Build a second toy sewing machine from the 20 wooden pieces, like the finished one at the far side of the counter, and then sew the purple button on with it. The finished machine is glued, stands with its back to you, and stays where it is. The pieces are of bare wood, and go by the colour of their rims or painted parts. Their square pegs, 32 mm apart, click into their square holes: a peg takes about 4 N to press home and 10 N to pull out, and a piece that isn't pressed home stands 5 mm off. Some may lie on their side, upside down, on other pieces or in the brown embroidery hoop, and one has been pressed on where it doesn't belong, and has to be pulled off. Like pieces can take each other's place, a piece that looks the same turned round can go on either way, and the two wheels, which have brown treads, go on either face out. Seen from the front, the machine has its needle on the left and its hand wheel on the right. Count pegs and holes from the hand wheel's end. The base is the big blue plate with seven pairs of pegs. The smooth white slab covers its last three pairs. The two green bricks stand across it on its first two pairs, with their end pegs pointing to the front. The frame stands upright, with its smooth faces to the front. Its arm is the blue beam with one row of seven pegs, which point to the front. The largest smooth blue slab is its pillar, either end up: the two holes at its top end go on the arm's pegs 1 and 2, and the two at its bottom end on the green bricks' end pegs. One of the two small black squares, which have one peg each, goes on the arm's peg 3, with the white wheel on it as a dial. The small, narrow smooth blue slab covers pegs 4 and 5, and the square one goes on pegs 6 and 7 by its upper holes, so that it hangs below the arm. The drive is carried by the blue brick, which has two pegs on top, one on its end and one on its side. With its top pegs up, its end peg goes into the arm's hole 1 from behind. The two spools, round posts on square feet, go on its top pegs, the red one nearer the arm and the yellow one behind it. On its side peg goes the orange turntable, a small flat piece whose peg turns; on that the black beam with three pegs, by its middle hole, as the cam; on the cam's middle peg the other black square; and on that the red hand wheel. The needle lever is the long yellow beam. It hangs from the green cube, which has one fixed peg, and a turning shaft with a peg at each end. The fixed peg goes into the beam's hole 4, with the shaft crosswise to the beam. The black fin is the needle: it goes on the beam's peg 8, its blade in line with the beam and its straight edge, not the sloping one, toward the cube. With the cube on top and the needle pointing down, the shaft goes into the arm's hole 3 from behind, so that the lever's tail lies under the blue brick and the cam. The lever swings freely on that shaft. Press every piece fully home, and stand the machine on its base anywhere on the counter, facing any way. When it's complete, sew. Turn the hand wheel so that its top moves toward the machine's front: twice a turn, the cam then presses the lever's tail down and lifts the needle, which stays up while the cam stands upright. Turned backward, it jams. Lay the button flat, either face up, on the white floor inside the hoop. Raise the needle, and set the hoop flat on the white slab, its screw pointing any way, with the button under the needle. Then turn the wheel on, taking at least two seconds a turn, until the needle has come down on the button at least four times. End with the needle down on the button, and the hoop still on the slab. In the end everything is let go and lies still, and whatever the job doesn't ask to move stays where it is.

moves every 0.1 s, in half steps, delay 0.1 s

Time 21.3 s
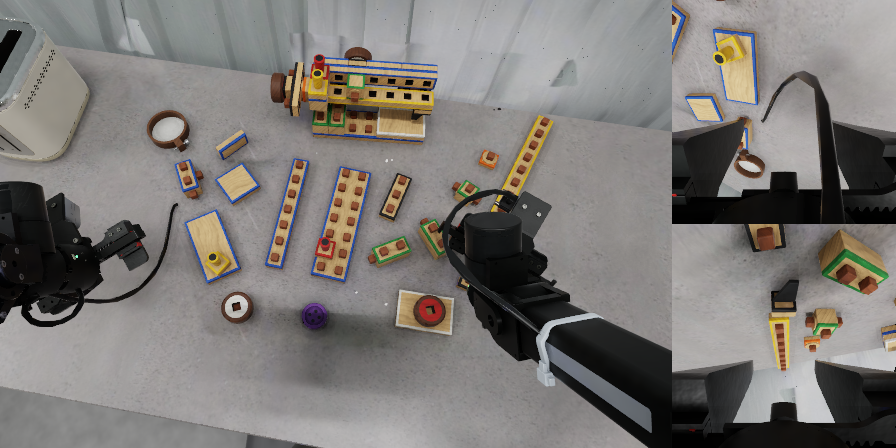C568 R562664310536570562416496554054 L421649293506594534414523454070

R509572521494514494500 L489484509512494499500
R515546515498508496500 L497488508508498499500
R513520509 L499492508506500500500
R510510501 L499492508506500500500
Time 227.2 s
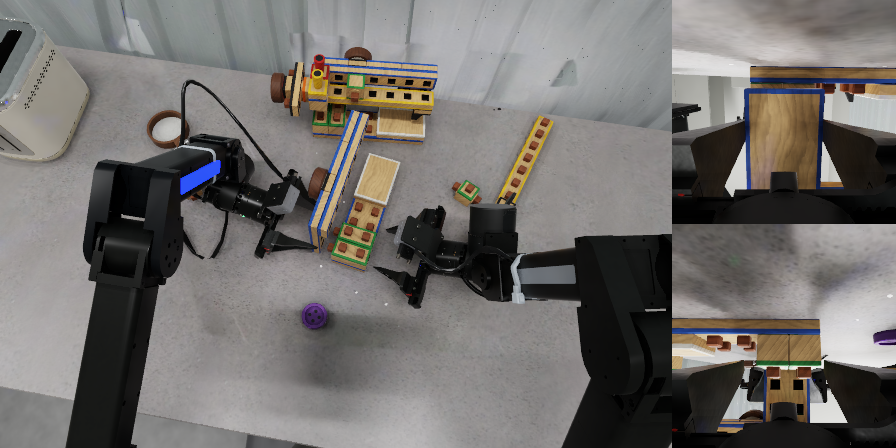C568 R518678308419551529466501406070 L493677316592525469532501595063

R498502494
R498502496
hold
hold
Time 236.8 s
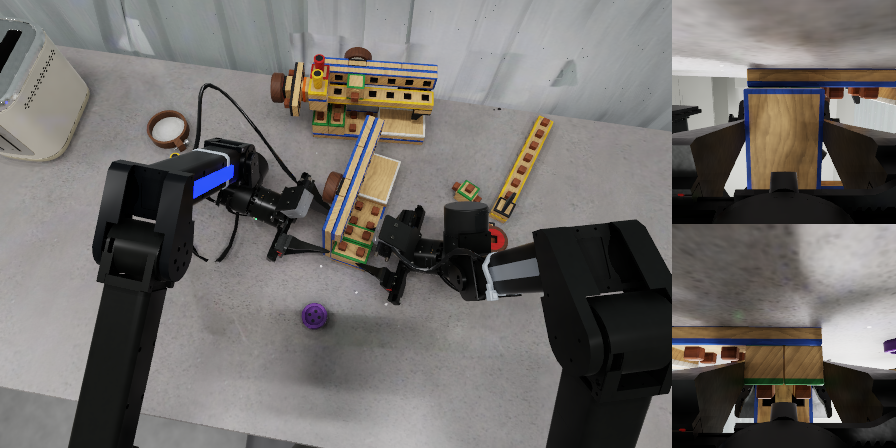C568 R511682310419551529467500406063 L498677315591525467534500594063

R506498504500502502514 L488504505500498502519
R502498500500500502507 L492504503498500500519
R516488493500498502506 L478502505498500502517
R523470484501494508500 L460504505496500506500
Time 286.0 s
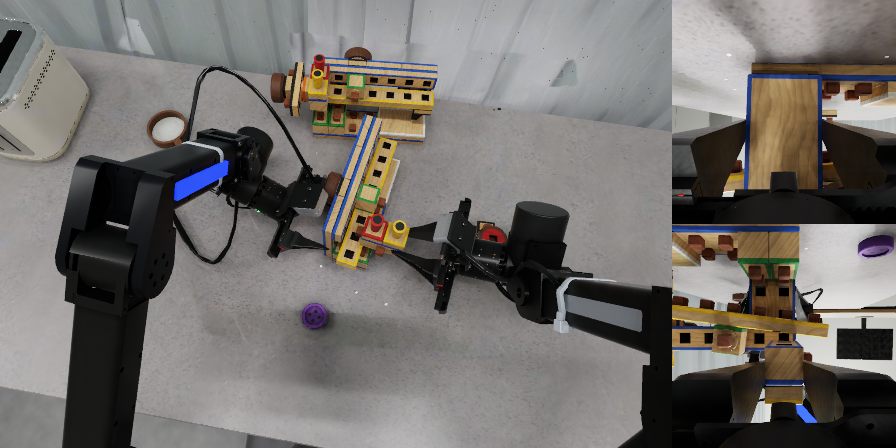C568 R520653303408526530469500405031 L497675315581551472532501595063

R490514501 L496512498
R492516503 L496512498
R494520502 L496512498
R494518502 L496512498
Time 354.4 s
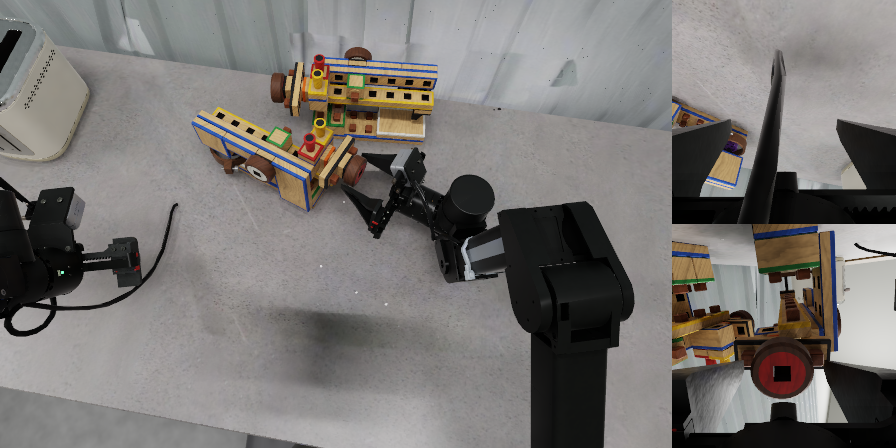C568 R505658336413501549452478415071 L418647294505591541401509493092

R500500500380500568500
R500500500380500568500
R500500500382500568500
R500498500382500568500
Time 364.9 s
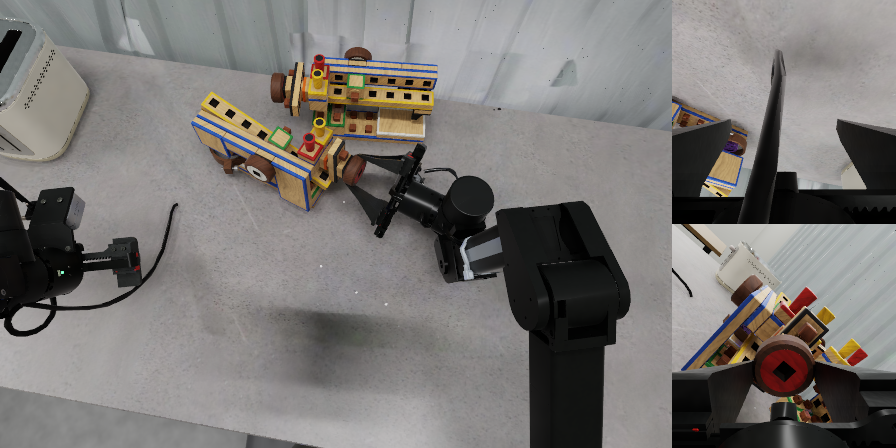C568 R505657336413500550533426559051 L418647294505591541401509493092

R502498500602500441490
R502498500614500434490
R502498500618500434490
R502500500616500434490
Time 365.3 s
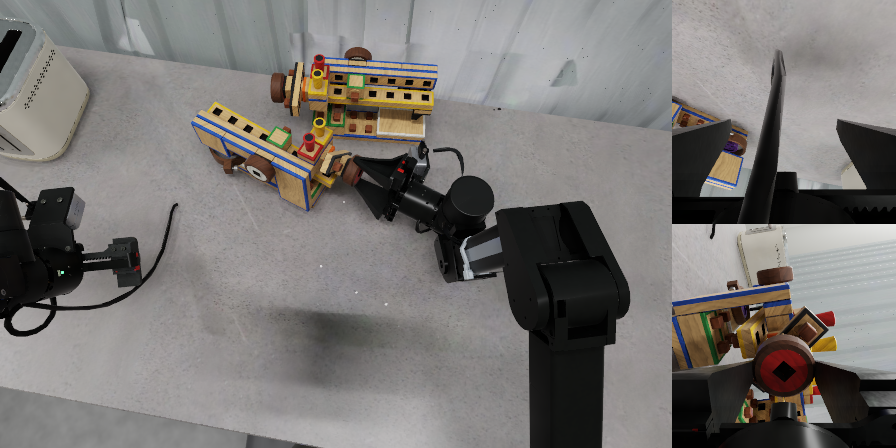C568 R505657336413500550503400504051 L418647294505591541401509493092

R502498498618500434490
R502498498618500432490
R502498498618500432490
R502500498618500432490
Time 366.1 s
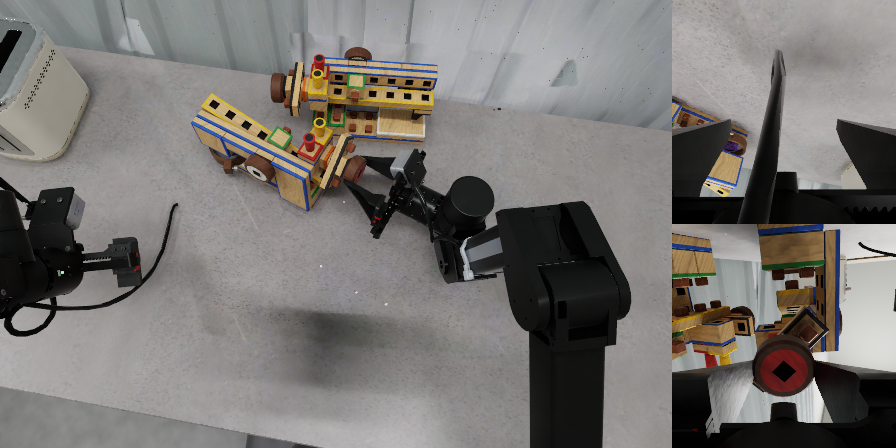C568 R505657336413500550450502413051 L418647294505591541401509493092

R500502498616498432490
R502502498614498434490
R502502498612500434490
R502502498612500434490
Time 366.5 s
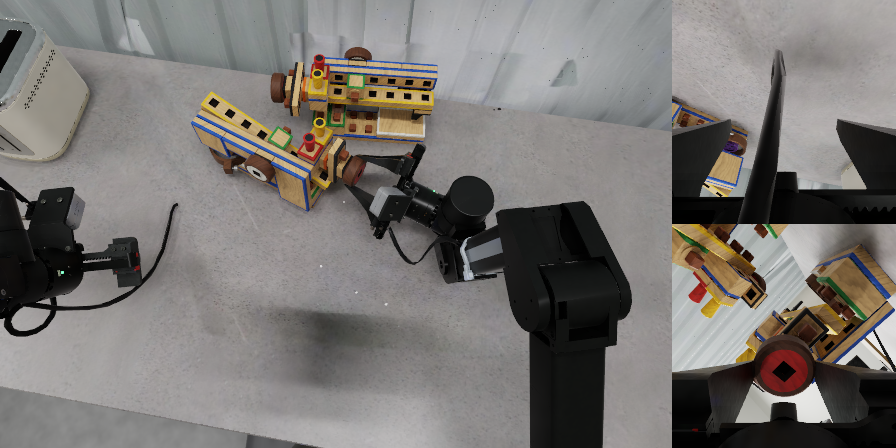C568 R505657336413500549468575443051 L418647294505591541401509493092

R502502498614500432490
R502502500614500432490
R502502500614500432490
R502502500596500444490
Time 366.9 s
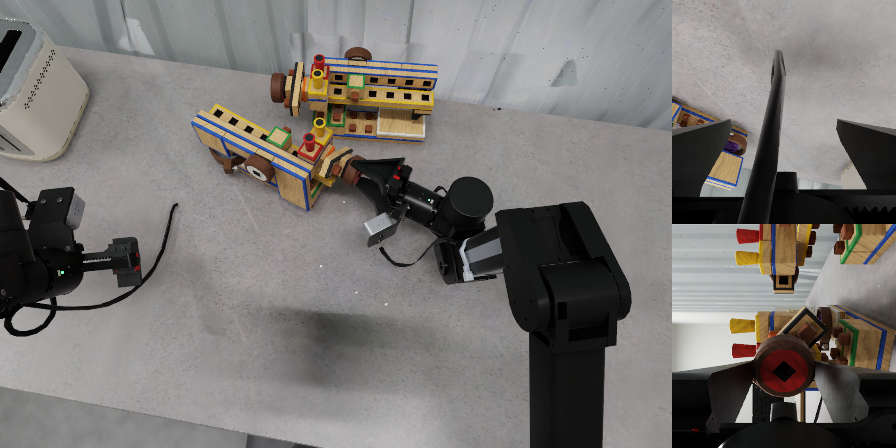C568 R505657337413500550511598518051 L418647294505591541401509493092

R502502500579500453490
R502502500546500473490
R502502500519498487490
hold
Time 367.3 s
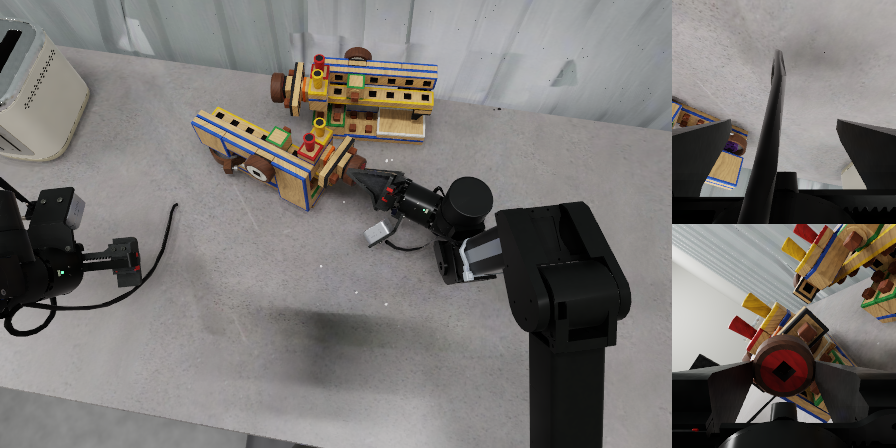C568 R505657336413500550528582549051 L418647294505591541401509493092

hold
hold
hold
hold
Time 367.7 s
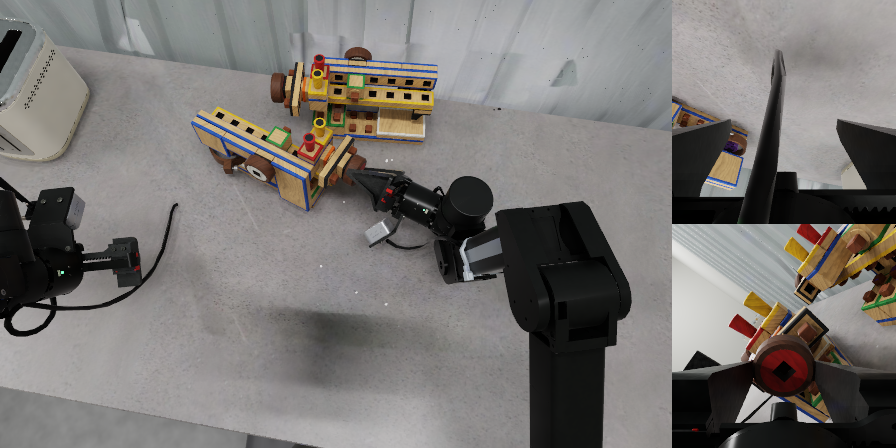C568 R505657336413501549529581551051 L418647294505591541401509493092

hold
hold
hold
R500500500500500500519
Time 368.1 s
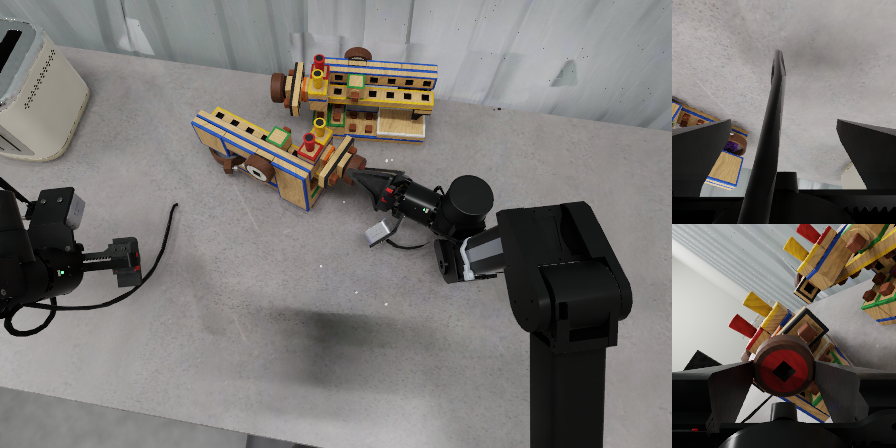C568 R505657336413501549529581550051 L418647294505591541401509493092

R500498500500500500519
R518498493502500500517
R537494486
R581482487494512504500
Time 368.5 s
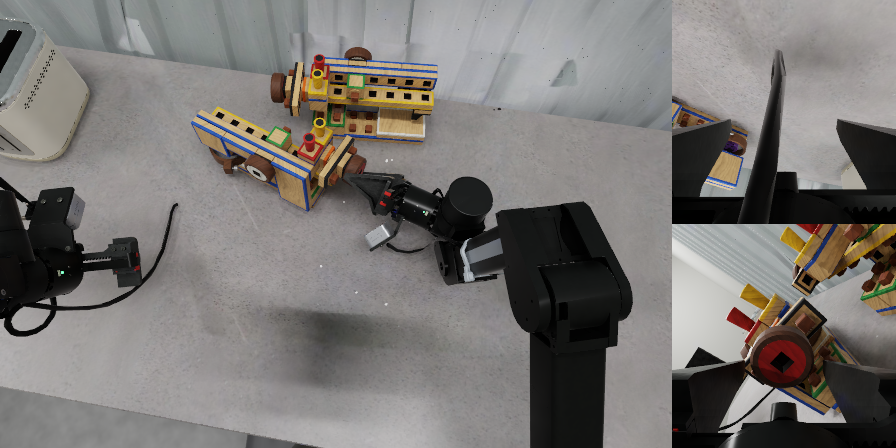C568 R506659334412503547528583548069 L418647294505591541401509493092

R614472492482520507500
R637462515455536517500
R644460533432548527500
R644466533418560535500
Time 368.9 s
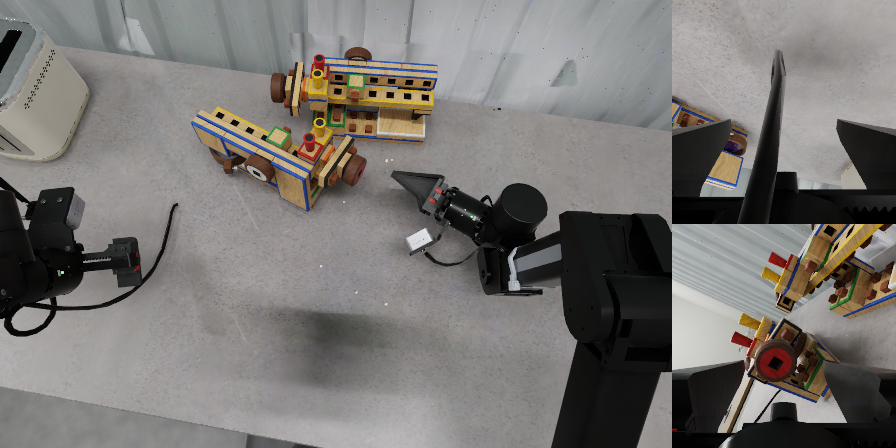C568 R526654334419508559528592527069 L418647294505591541401509493092

R642476521412566538500
R638486497413570542500
R635488479417572542500
R629496453421576541500
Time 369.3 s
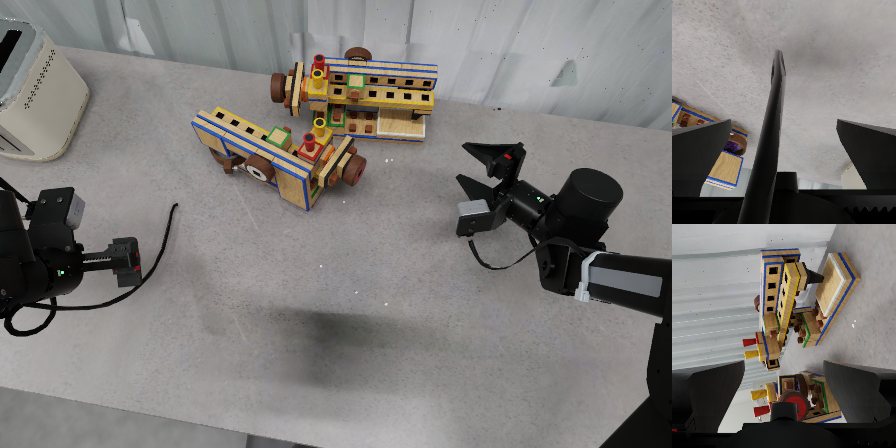C568 R551649336443529577505595468069 L418647294505591541401509493092

R624498436423580541500
R612500412427584541500
R607500395431586541500
R590500376434586536500
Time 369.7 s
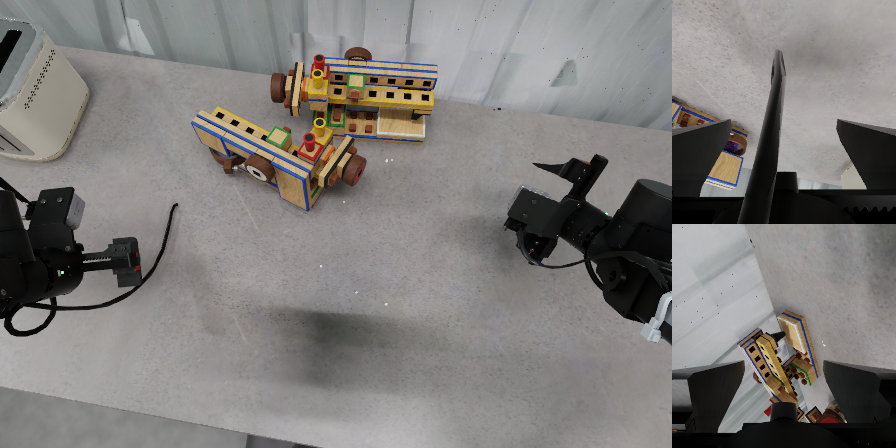C568 R575648319474560576454561436069 L418647294505591541401509493092

R579500364438586534500
R559498360444582528500
R547496361449578523500
R532494380461564517500
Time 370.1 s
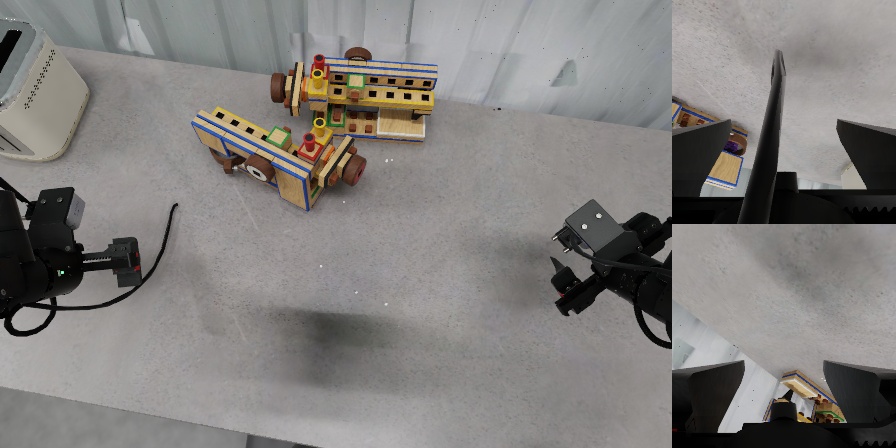C568 R585647297493580559419530449069 L418647294505591541401509493092

R525494398469554510500
R518494433480538505500
R515492455488526501500
R513492481496514498500
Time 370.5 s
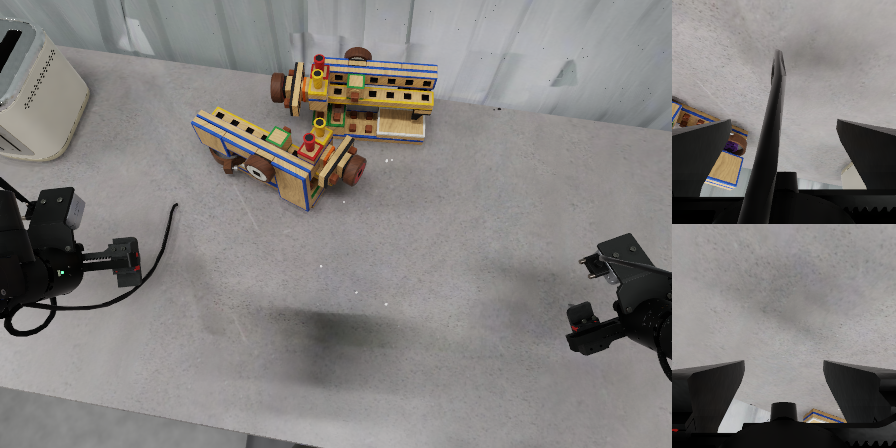C568 R588647279501591542405514471069 L418647294505591541401509493092

R512492497500506496500
R510492505504504496500
R513492509504502494500
R513490509506502494500
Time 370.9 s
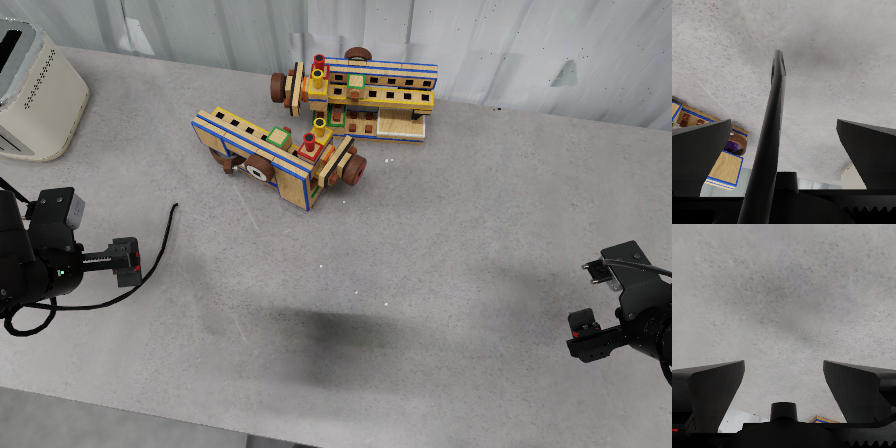C568 R588647277501592540404512474069 L418647294505591541401509493092

R513490509506502494500
R511490509506502496500
R506494506
R504496504
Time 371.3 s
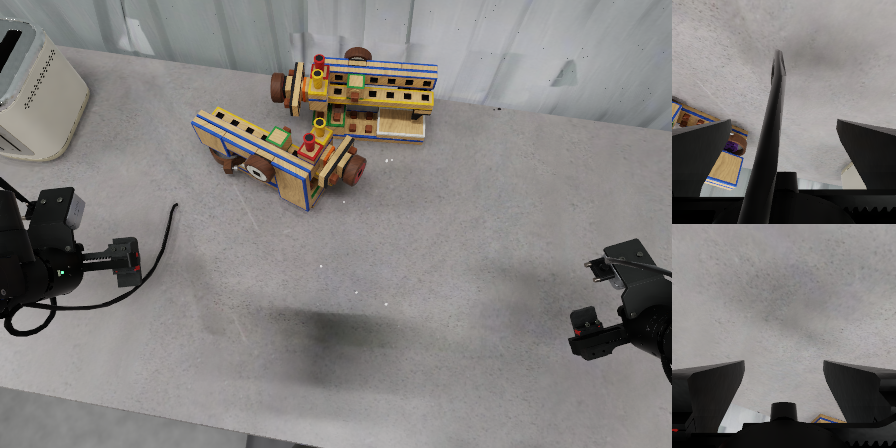C568 R589646277503591541404514475069 L418647294505591541401509493092

hold
hold
hold
hold
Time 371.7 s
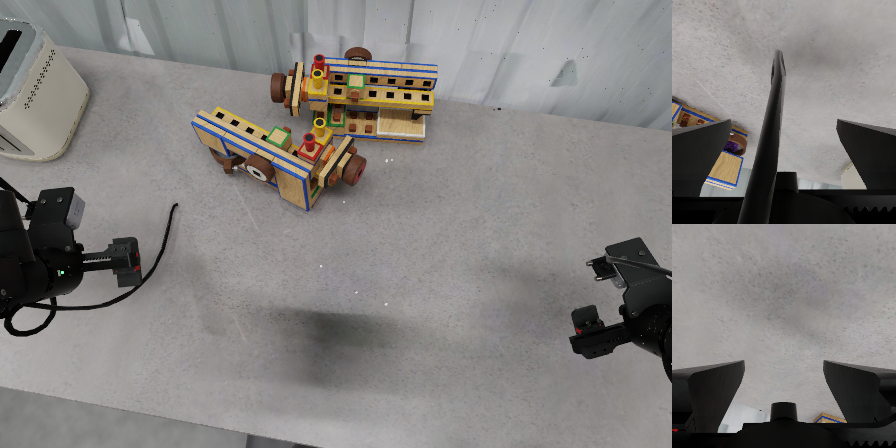C568 R589646278503591542404515475069 L418647294505591541401509493092

hold
hold
hold
hold
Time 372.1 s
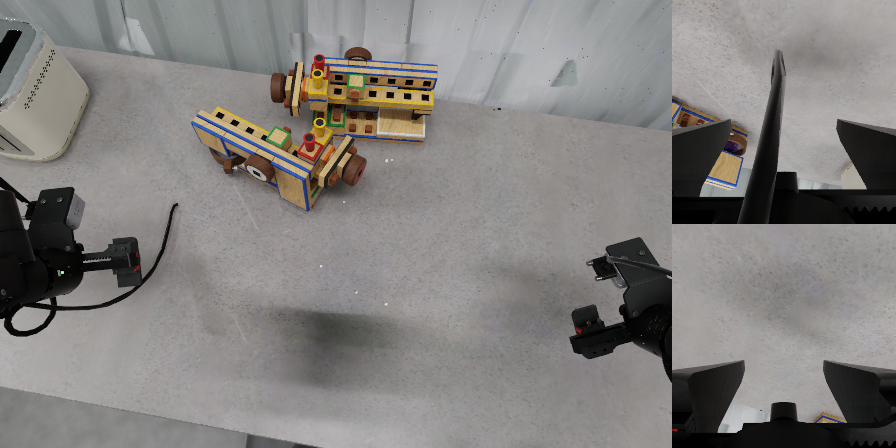C568 R589646278504591542404515475069 L418647294505591541401509493092

hold
hold
hold
hold
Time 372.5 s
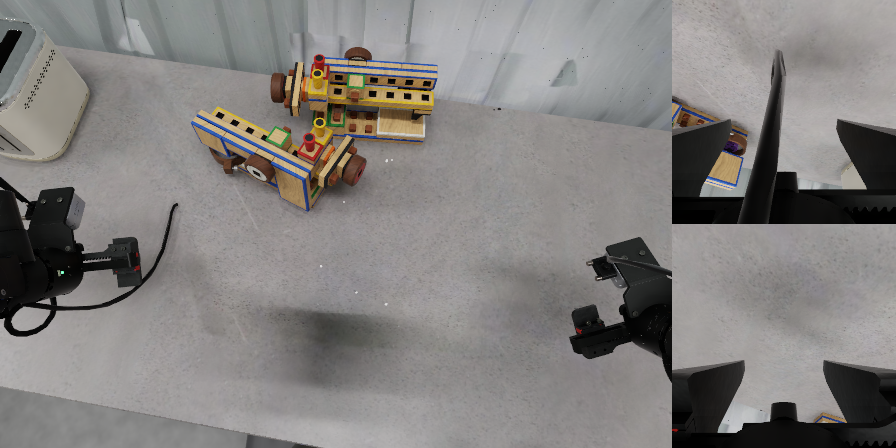C568 R589646278504591542404515475069 L418647294505591541401509493092

hold
hold
hold
hold
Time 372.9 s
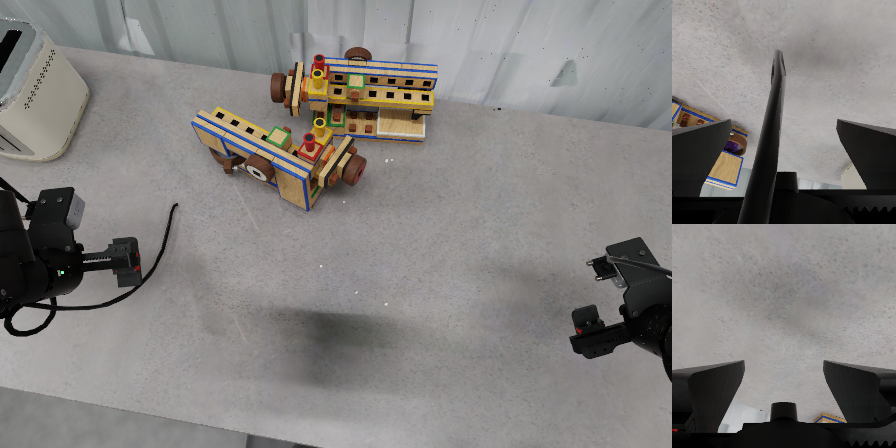C568 R589646278504591542404515475069 L418647294505591541401509493092

done
